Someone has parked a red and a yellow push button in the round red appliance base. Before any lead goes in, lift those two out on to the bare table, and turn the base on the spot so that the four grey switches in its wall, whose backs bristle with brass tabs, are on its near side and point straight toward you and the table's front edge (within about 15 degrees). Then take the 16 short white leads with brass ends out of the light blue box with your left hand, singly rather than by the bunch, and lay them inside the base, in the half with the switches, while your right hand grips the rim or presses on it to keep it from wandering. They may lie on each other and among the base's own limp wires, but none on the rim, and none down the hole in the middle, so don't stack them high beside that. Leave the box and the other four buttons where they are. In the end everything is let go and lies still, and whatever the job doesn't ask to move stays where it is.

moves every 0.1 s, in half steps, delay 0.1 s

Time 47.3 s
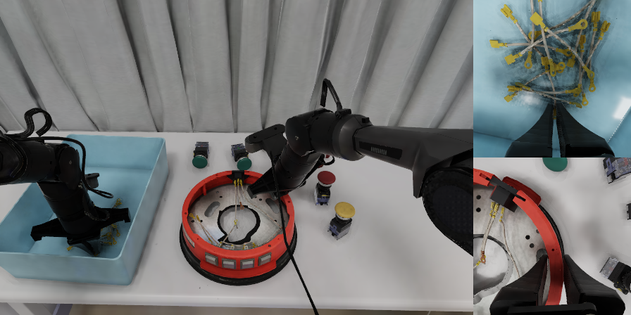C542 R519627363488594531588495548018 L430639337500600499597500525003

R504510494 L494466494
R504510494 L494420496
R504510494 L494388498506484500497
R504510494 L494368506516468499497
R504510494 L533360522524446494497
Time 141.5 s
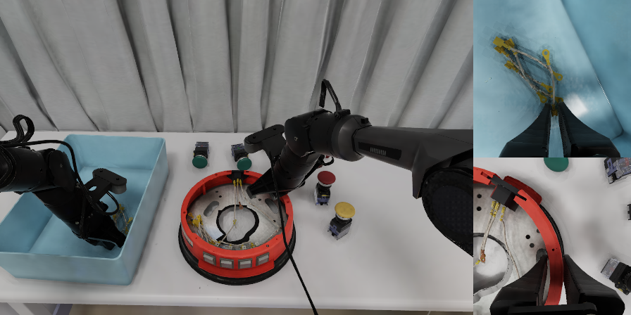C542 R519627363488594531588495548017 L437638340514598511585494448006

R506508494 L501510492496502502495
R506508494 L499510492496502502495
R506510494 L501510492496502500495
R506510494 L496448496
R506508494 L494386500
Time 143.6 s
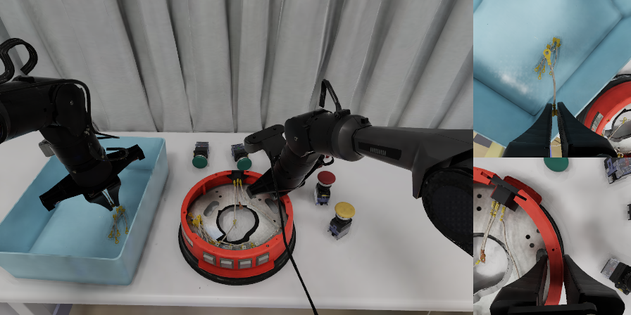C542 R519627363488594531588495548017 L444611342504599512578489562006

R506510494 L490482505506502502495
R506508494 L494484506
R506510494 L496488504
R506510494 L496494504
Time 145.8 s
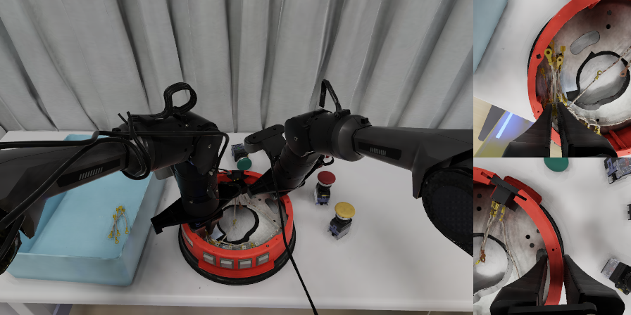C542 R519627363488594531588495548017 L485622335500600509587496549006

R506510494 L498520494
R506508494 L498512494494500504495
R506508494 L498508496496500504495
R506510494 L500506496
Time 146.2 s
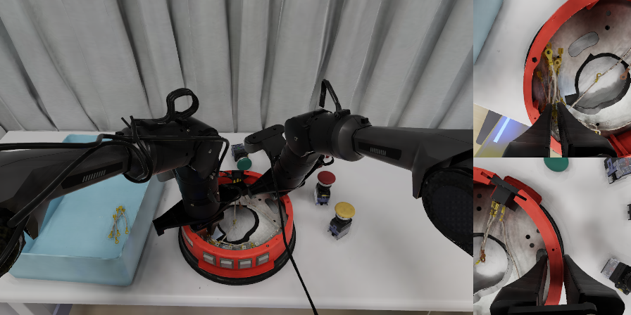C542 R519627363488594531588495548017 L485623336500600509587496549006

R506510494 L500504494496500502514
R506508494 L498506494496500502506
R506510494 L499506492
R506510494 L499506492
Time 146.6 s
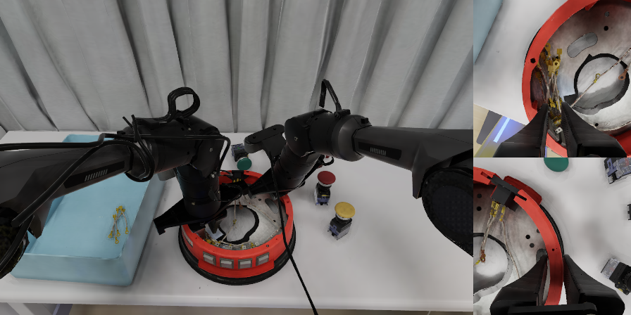C542 R519627363488594531588495548017 L485623336500600509587496549013

R506510494 L500506494
R506508494 L498506494
R506510494 L500504496
R506510494 L499426510517498487500
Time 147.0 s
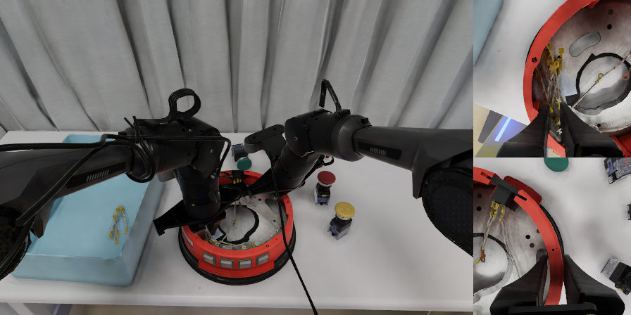C542 R519627363488594531588495548017 L485624336499600508587497549012

R506508496 L499352522534498474500
R506510494 L413382549523520483500
R506510494 L325450571506540498500
R506508494 L293508575493548510500
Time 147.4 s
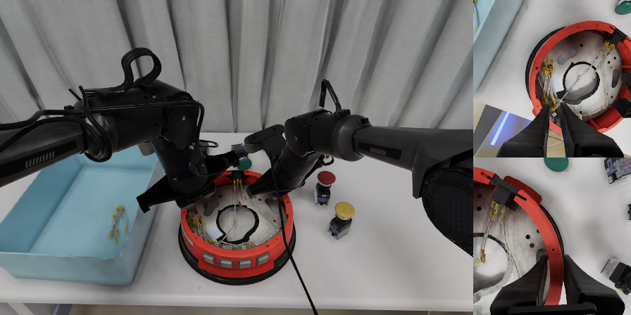C542 R519627363488594531588495548017 L474608342508598518590486541012

R506508494 L309518566491546511500
R506510494 L348522556498542506500
R506510494 L370530556504540502500
R506508494 L393554551500538502488
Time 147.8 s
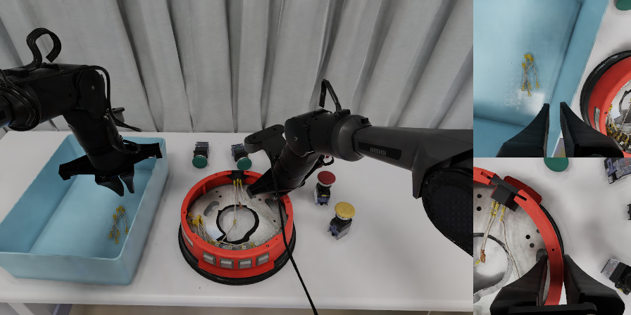C542 R519627363488594531588495548017 L443612351505599510598493519012

R506508494 L409574550496534502488
R506510494 L458588533490516499500
R506510494 L501596516484500499500
R506508494 L524580508488494497500
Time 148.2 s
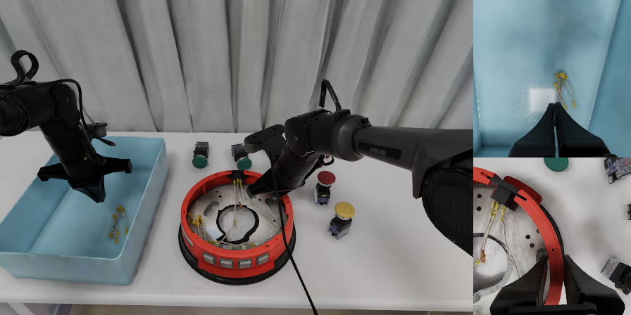C542 R519627363488594531588495548017 L432625355505600503600495507000

R506508494 L526564508494494498500
R506510494 L517532509
R506510494 L511510509
R506510494 L510500507
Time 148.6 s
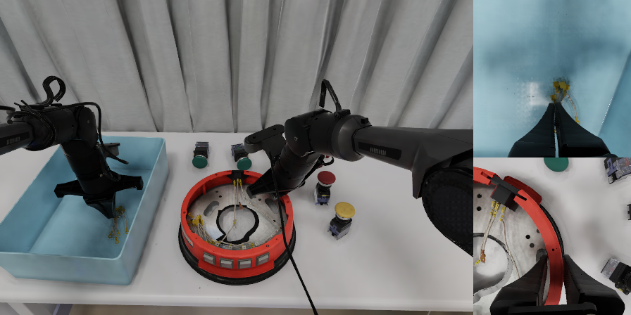C542 R519627363488594531588495548017 L434635356504600497600496509000

R506510494 L510498505
R506508494 L510496505
R506510494 L508498503
R506510494 L504498500
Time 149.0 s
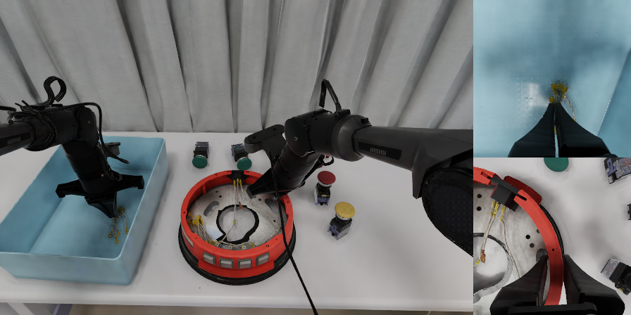C542 R519627363488594531588495548017 L434635356505600498599495510000

R506508494
R506508496
R506510494
R506508494
R506508494
R506510494
R506510494 L500496502
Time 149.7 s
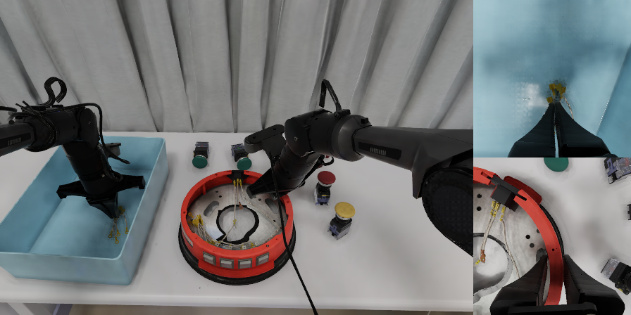C542 R519627363488594531588495548017 L435635356505600498599495510000

R506508494 L514496495497456488514
R506508494 L529494488494412476514
R506510494 L529496488492406475510
R506510494 L523498491491422479500
R506508494 L508498499495460490500
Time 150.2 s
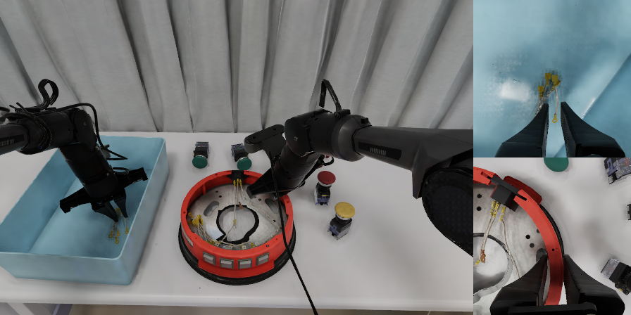C542 R519627363488594531588495548017 L439635354515599499588487546013

R506510494 L500500500498488496500
R506510494 L496500502
R506508494
R506508494
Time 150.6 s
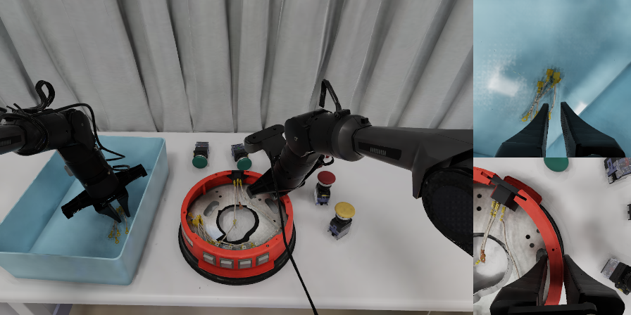C542 R519627363488594531588495548017 L440635354518598500582486556013

R506510494
R506510494
R506508494
R506510494
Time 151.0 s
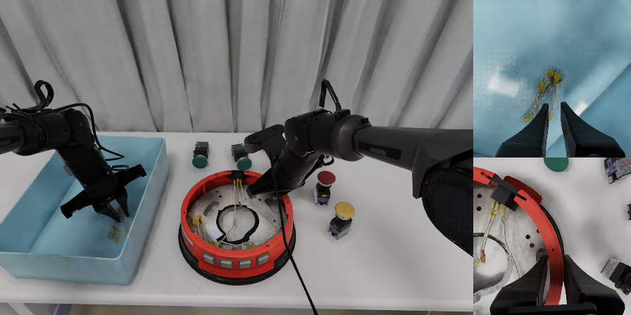C542 R519627363488594531588495548017 L439635354518598500582485555013

R506508496
R506508494
R506510494
R506510494 L498506498502500498500
R506508494 L496510496502500494500
R506508494 L500518496
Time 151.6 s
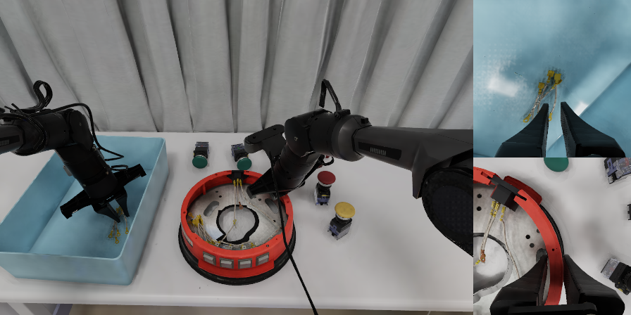C542 R519627363488594531588495548017 L439635354519598501582484555013

R506510494 L504522498
R506510494 L506524500
R506508494 L506530498
R506508494 L504532496
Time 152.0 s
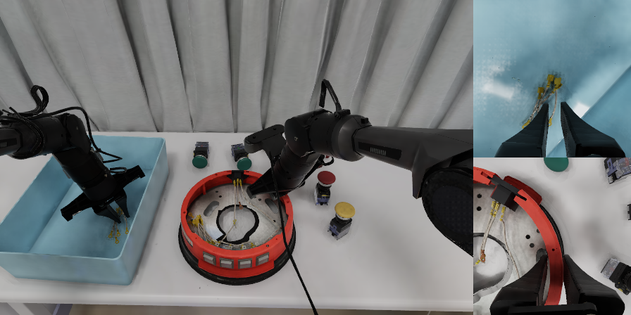C542 R519627363488594531588495548017 L439637355520598503581481555013

R506510494 L502528494
R506510494 L501526492
R506508494 L501524490
R506508494 L503524490
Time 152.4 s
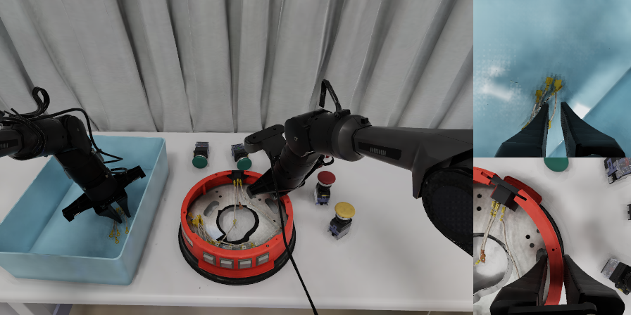C542 R519627363488594531588495548017 L439637355521598503581481555013

R506508494 L503522490
R506510494 L501522490496500502487
R506510494 L501522490496500502487
R506508494 L501520490
R506508494 L501512492
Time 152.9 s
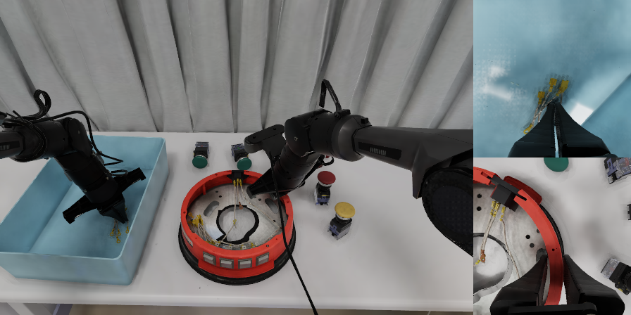C542 R519627363488594531588495548017 L439638355521598503581481555000

R506510494 L501512492
R506510494 L503512492
R506508494 L493442490
R506508494 L483372483
R506510494 L492322471509490519500
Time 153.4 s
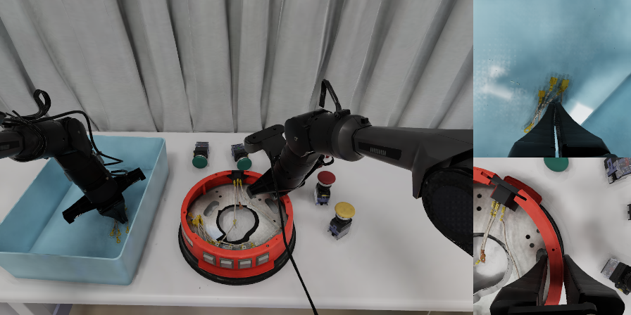C542 R519627363488594531588495548017 L439636354521598501581482555000

R506510494 L506294468528480536500
R506510494 L522360443528480536500
R506508494 L531436416520486525500
R506508494 L514492443507492512500
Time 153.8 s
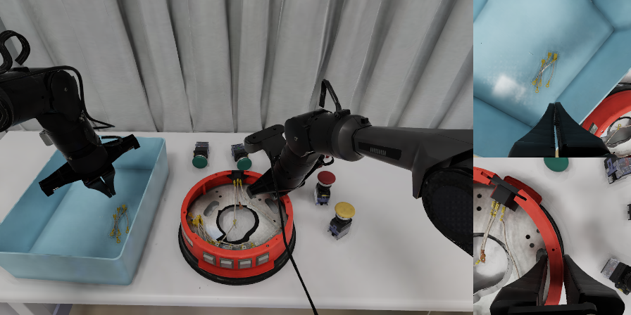C542 R519627363488594531588495548017 L442611346506599512579488560000

R506510494 L497504490506496504500
R506510494 L489494517506500502500
R506508494 L487492517506500502500
R506508494 L491492515506500502500
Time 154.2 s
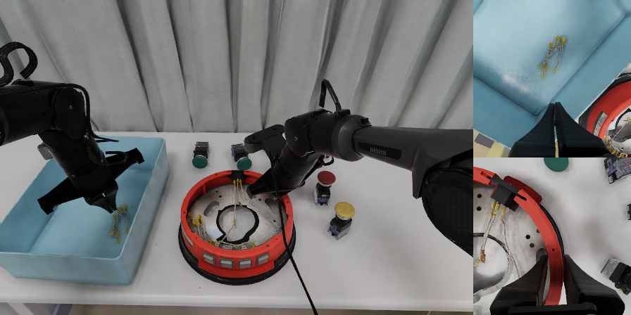C542 R519627363488594531588495548017 L444611341503599512579490561000

R506510494 L493492516506500502500
R506510494 L493492516506500502500
R506508494 L493492514
R506508494 L493492514
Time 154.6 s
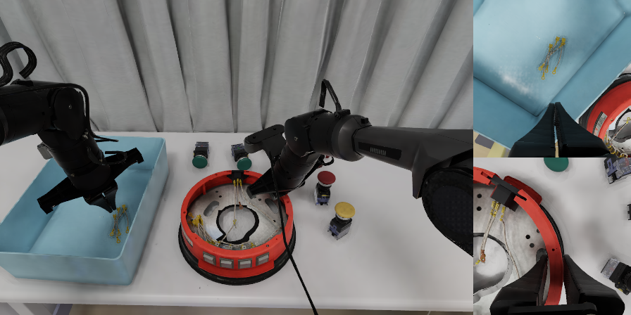C542 R519627363488594531588495548017 L443611341503599513579489561000

R506510494 L493494510
R506508494 L495496508
R506508494 L498498504
R506510494
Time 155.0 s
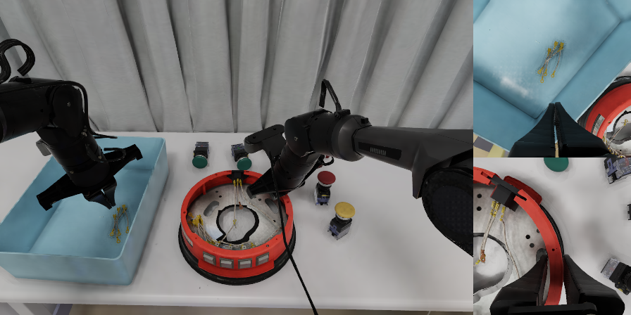C542 R519627363488594531588495548017 L443610342503599514579489561000

R506510494
R506510494
R506508494
R506508494 L492520497485476491520
R506510494 L484540495471450480520
R506510494 L483568489463444482514
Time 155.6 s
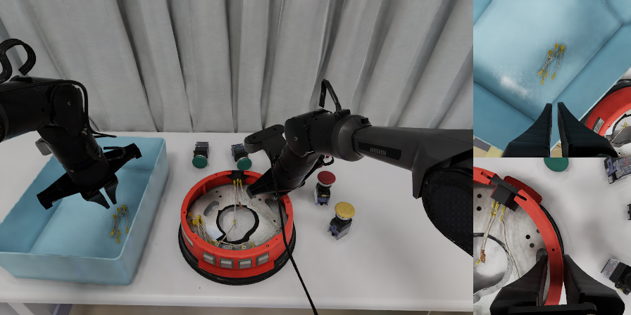C542 R519627363488594531588495548017 L442612343503599512575489565013

R506510494 L491586485461450485500
R506508494 L503590486472478494500
R506508494 L509590487482500499500
R506510494 L511570489492506499500
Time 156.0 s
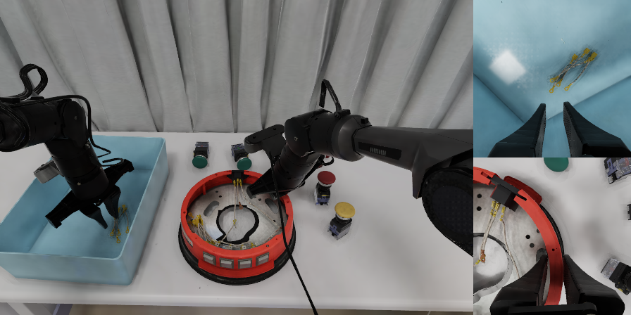C542 R519627363488594531588495548017 L438626343507600497558499581020

R506510494 L511556487494506500500
R506508494 L511532483494502500500
R506510494 L509516481494502498500
R506508494 L507506480494502498500
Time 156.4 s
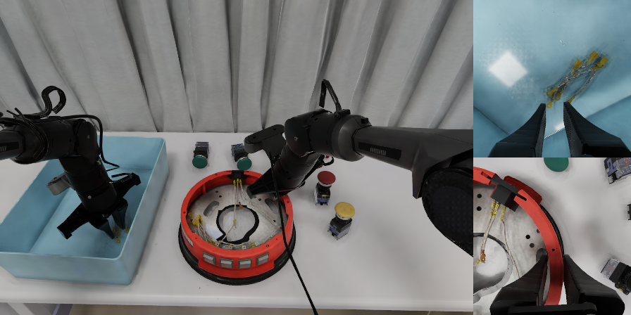C542 R519627363488594531588495548017 L439634344506600497560499580020

R506508494 L507502480494500498500
R506508494 L507502480494500498500
R506510494 L507502480494500498500
R506510494 L507500484
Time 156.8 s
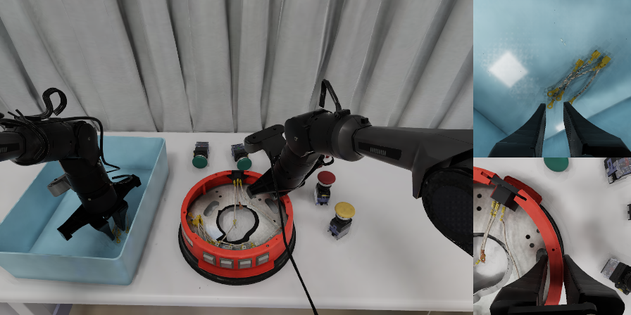C542 R519627363488594531588495548017 L439635343506600496560499580020

R506508494 L507496490
R506508494 L505496492
R506510494 L502496494
R506510494 L500496496
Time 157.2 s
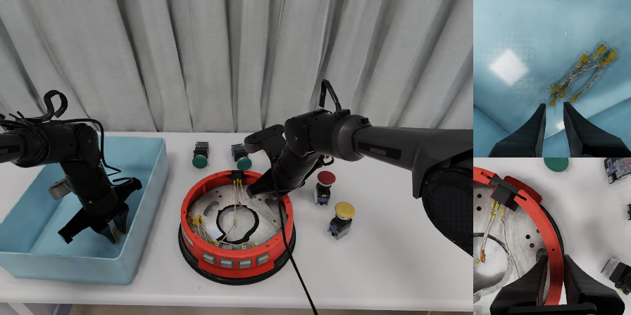C542 R519627363488594531588495548017 L440635342507600495560500580020

R506508494 L500496500
R506508494
R506510494
R506510494
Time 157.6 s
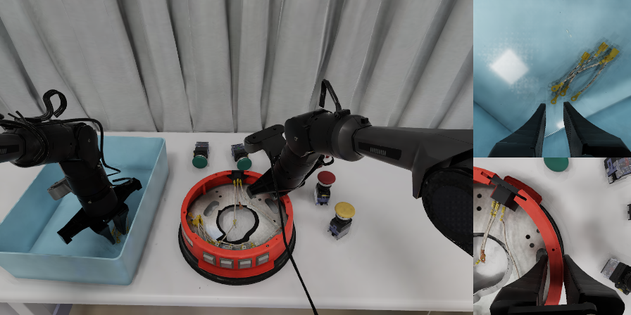C542 R519627363488594531588495548017 L440635342507600494560500580020

R506508494
R506508496 L504500494
R506510494 L509502487
R506510494 L509512487
R506508494 L507522490
R506508494 L504530500
R506510494 L500534504
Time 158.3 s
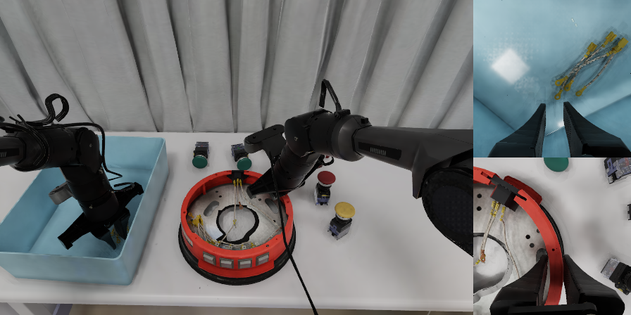C542 R519627363488594531588495548017 L441636339507600494561500579020

R506510494 L500532506
R506508496 L498530504
R506510494 L498522502
R506508494 L498516500
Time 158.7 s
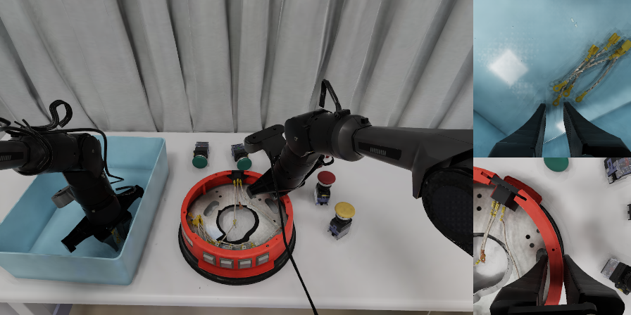C542 R519627363488594531588495548017 L441638340507600495561500580020

R506508494 L498512500
R506510494 L498512500
R506508494 L498512500498498502480
R506508494 L498512500498498502480
R506508494 L498512500498498502493
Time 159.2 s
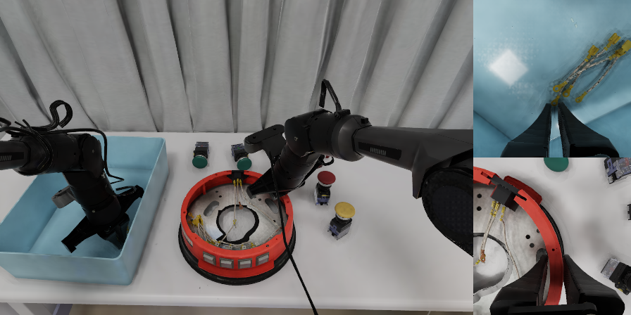C542 R519627363488594531588495548017 L441638340507600495561500580007

R506510494 L498512500498500500494
R506510494 L498512500498500500494
R506508494 L498510500
R506508494 L498460502
R506510494 L498410502
R506510494 L498368504518520505494
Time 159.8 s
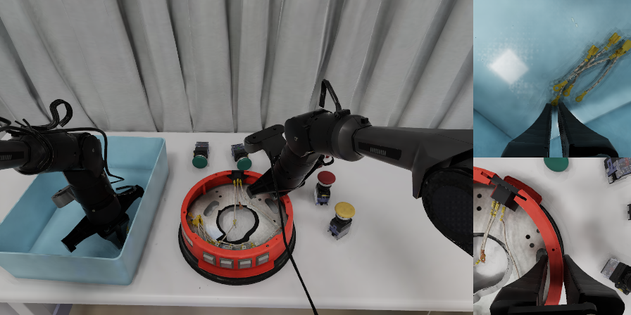C542 R519627363488594531588495548017 L441637340507600493560501580007

R506508494 L497342508540540507494
R506508494 L503354516547548511494
R506508494 L509378519541548515494
R506510494 L507434514523526512494
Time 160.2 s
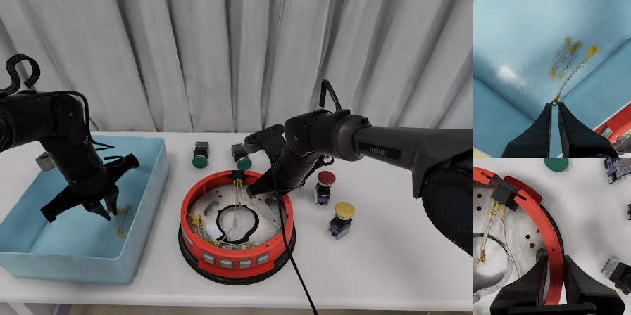C542 R519627363488594531588495548017 L442615342505599509574490567007

R506510494 L499476510508510506494
R506510494 L495492508
R506508494 L495492510
R506508494 L495490512
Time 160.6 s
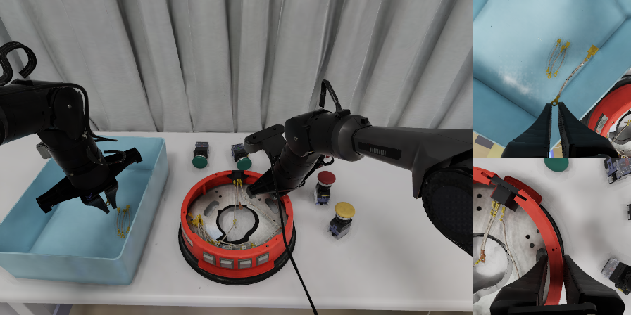C542 R519627363488594531588495548017 L443612341503599512578490561007

R506510494 L495490512
R506510494 L495490512
R506508494 L495492510
R506508494 L498494506
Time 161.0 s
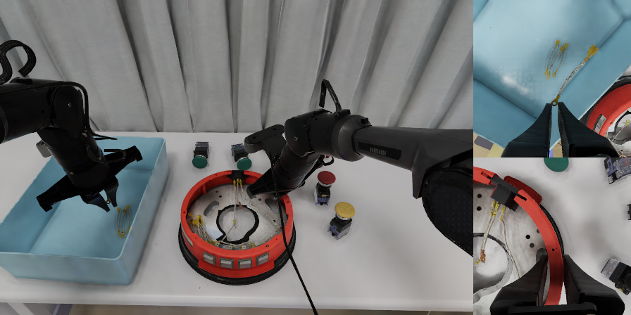C542 R519627363488594531588495548017 L443611342503599513579490561007

R506510494 L498496504
R506510494 L500498504
R506508496
R506510494
R506510494
R506508496
R506508494 L571490490500484494494
R506510494 L642482481501468490494
